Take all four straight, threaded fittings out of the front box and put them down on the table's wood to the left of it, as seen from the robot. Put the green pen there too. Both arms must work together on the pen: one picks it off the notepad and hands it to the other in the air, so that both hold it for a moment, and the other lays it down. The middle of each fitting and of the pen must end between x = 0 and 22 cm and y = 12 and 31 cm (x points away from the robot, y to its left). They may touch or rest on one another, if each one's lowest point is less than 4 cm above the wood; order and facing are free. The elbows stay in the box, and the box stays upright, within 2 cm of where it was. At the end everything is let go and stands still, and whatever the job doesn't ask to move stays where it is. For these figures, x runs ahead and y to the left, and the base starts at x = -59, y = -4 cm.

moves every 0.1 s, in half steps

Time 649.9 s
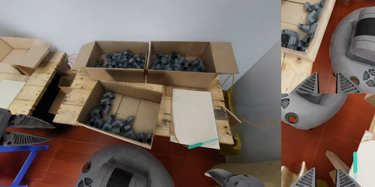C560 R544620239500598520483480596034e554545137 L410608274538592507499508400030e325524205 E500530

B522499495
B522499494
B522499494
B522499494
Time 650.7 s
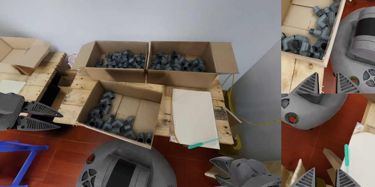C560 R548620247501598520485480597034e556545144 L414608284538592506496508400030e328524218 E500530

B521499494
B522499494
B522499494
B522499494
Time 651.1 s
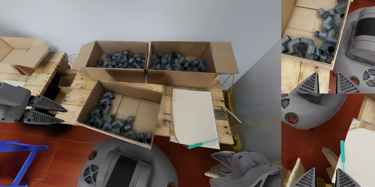C560 R550620250501598520486480597034e556545148 L417608289538592505495508400030e330524224 E500530

B522500494
B522500495
B522500495
B522500495
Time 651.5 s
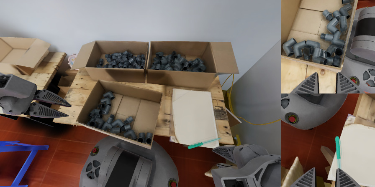C560 R552620254501598520487480597034e557545152 L419608295538592505494508400030e331524230 E500530

B522500494
B522499494
B522499494
B522499494
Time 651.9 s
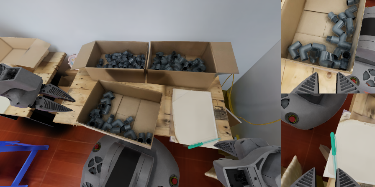C560 R554620257502598520488480597034e558545155 L422608299538592504493508401030e333524236 E500530

B522500495
B522500495
B522500494
B522500494
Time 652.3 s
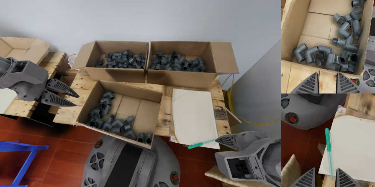C560 R557620261502598520489480597034e559545159 L425608305538592504492508401030e335524243 E500530

B522499494
B522499494
B517499496
B512499498
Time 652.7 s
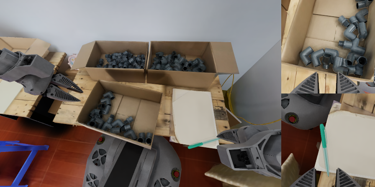C560 R559620265502598520490480598034e560545162 L427608310538592503491508401030e337524248 E500530

B507499499
hold
hold
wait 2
L511498500
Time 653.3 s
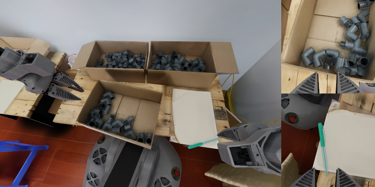C560 R559620265502598520491480598034e561545163 L428608311538592503490508401030e338524250 E500530

L522498500
L542506502500502506500
L555514503501506513500e560492551
L561528501500514520500e586482562
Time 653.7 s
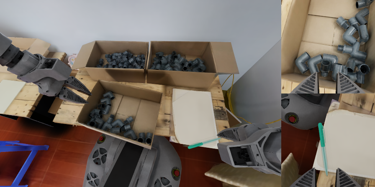C560 R559620265502598520491480598034e561545163 L434612309533594501488505401030e345525255 E500530

L554532516504518526500
L540542512504520531500
L525552503502520532500
L518528512503516523500
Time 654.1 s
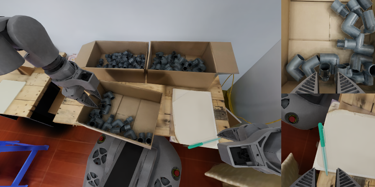C560 R559620265502598520491480598034e561545163 L440625310509600498472501404030e366521266 E500530

L515512511504510514500
L511502506502504506500
L505500502e512488502
Le504488500
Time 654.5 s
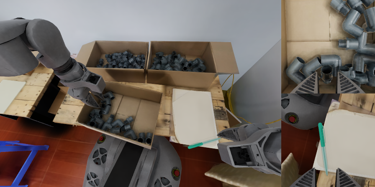C560 R559620265502598520491480598034e561545163 L441627310504600499469500405030e372519268 E500530

L502494506
L502496504
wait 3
L502502499
L502504499
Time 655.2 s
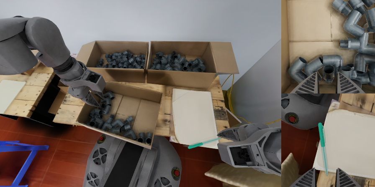C560 R559620265502598520491480598034e561545163 L442626311504600499469501405030e373518268 E500530

L502508499
L502514499e509482501
L502514499499500498500e511476500
L505498511
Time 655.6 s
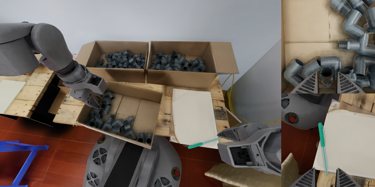C560 R559620265502598520491480598034e561545163 L442629310505600498469500405030e374516268 E500530

L503502507
L501512502
L499512498e513482501
L498514496e515478500
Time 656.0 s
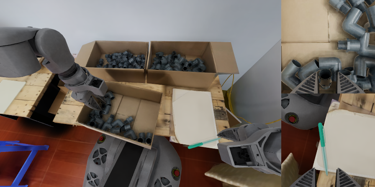C560 R559620265502598520491480598034e561545163 L442632310505600498470499405030e375515268 E500530

L507498512
L505504507
L500508500
L499512498
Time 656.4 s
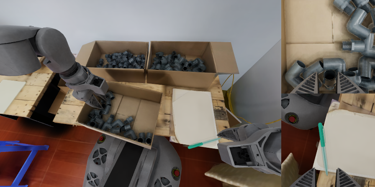C560 R559620265502598520491480598034e561545163 L443632311505600499469501405030e376513269 E500530

L499516498e511490500
L498516496e513488501
L505500507
L504500505
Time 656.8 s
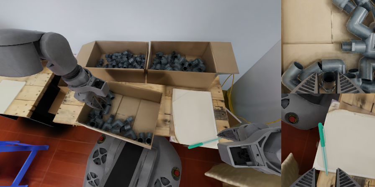C560 R559620265502598520491480598034e561545163 L443635311505600499469501405030e378512269 E500530

L501502502500500500495
L498502501500500500495
L497502499498500501490
L497502499498500501490
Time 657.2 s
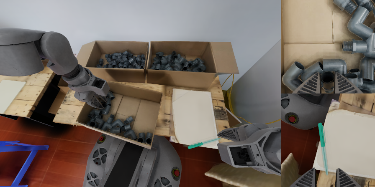C560 R559620265502598520491480598034e561545163 L443635311505600499469500405022e378512269 E500530

L499502498500500500490
L499502498500500500495
L499502498500500500495
L499502498500500500495
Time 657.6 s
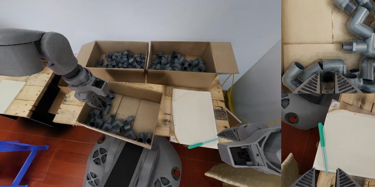C560 R559620265502598520491480598034e561545163 L443635311505600499469500405022e378512269 E500530

L499502498500500500505
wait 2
L499494498
L501486497
L506464498
L508444499
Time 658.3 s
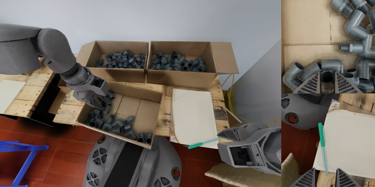C560 R559620265502598520491480598034e561545163 L443631310505600498469500405022e378510268 E500530

L511416500505500496500
L513398501508500494500
L502390514511500495500e474428478
L493388525512498497500e477426475
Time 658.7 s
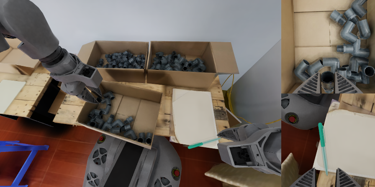C560 R559620265502598520491480598034e561545163 L444613310507600503469505405022e374500266 E500530

L475404556513498501500
L456432570511498506500
L440470585508500510500
L434496592507500512500e530482498
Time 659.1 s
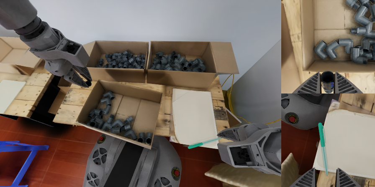C560 R559620265502598520491480598034e561545163 L433604324501600508469508405022e374494264 E500530

L438532580504498514500e549500508
L455542575504500514500
L468578548498502512500
L477606527494500511500
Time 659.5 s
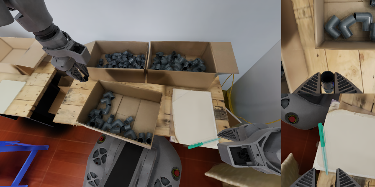C560 R559620265502598520491480598034e561545163 L425615337493599509470506405022e384499266 E500530

L488612512493500509500e569566515
L494608502492502508500
L504578498495502504500
L502562495
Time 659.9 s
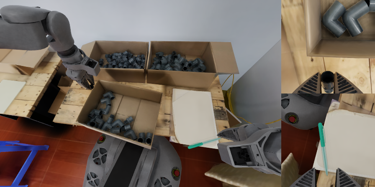C560 R559620265502598520491480598034e561545163 L423634338488599505469501405022e395510268 E500530

L503536497
L501518497e519510499
L504506500e516502498
L503496507
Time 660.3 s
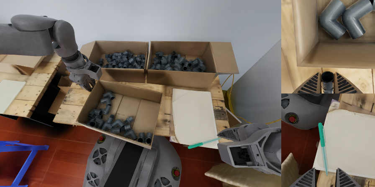C560 R559620265502598520491480598034e561545163 L423638337488599504469500405022e397512268 E500530

L502496506
L502496504
L502496504
L502496504
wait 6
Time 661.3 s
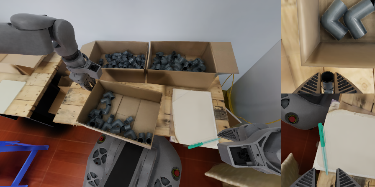C560 R559620265502598520491480598034e561545163 L423638337488599504469501405022e398512268 E500530

L500500500498500501514
L499500498498500501511
L500504496500500500507
L498504496
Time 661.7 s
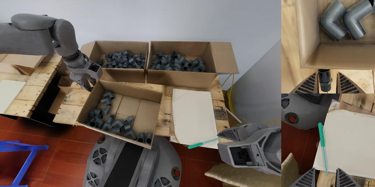C560 R559620265502598520491480598034e561545163 L424638337488599504469500405031e398512268 E500530

hold
hold
L500484500
L501470497
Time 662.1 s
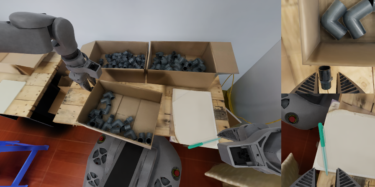C560 R559620265502598520491480598034e561545163 L423636337488599504469500405031e397510268 E500530

L500434496
L501408491
L514390486501494497500
L524386475502490495500
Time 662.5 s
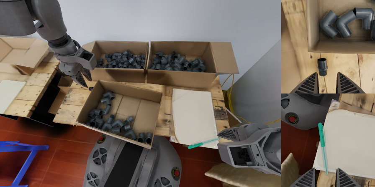C560 R559620265502598520491480598034e561545163 L425618334489599504471500404031e393500266 E500530

L549406456502480490500e483420475
L566426440504472488500e489430474
L578452433508468488500
L585476423507466486500
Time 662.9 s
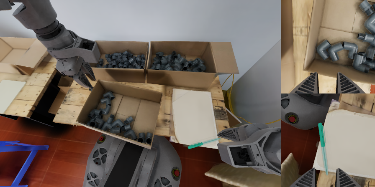C560 R559620265502598520491480598034e561545163 L441605322498600506492506400031e391489263 E500530

L579494415505464485500
L577506414503462486500
L568520413500462489500
L561534412499462492500e527508502
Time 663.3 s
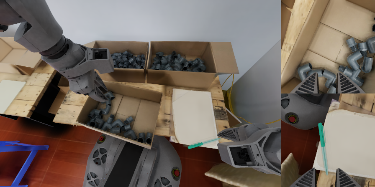C560 R559620265502598520491480598034e561545163 L457606306507599508516507402031e389492264 E500530

L581534423502458488500e540498496
L593544422502452488500e548498495
L588568435500448489500e556514498
L577590451499446492500e558532504
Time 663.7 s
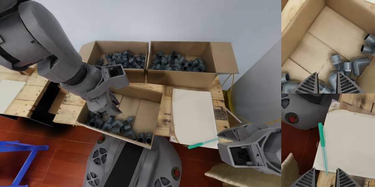C560 R559620265502598520491480598034e561545163 L470614296512599509536504407031e395493264 E500530

L550602475497454497500e553548508
L527602493494468500500e545558509
L512568497494486500500
L505542496496492500500
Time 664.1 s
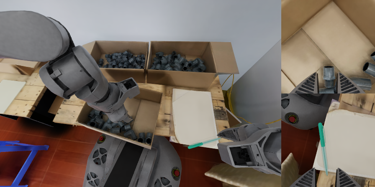C560 R559620265502598520491480598034e561545163 L475629294511599508553501415031e403501265 E500530

L503522497
L500510496
L501502497
hold
L498502496
L498502496
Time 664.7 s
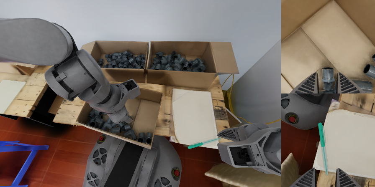C560 R559620265502598520491480598034e561545163 L475632294511599508554501416031e403503266 E500530

hold
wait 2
L500504500
L500506500
L500508500
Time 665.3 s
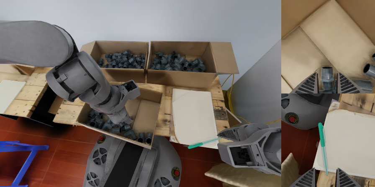C560 R559620265502598520491480598034e561545163 L475633294511599507555500416031e403503266 E500530

L503510501500502500500
L503512503
L503512501
L501512502
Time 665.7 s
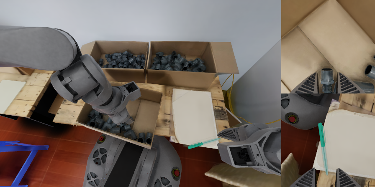C560 R559620265502598520491480598034e561545163 L476635294511599507554500416031e404505266 E500530

L501512502
L503508501
L503510503
L502512504
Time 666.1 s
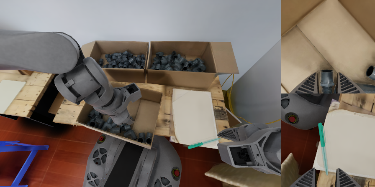C560 R559620265502598520491480598034e561545163 L476637294511599507554500416031e405506266 E500530

L502512504
L503508503
L503510501
L501512502
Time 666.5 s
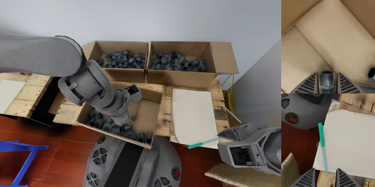C560 R559620265502598520491480598034e561545163 L476639294511599507554500416031e406507266 E500530

L502512504
L503508503
L503506501
L501504502502502499495
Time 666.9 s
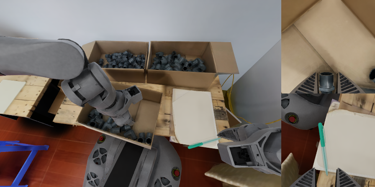C560 R559620265502598520491480598034e561545163 L476641294511599507554500416031e406508266 E500530

L500502504502502499495
L501500502500502500490
L501500502500500500490
L498500501500500500490
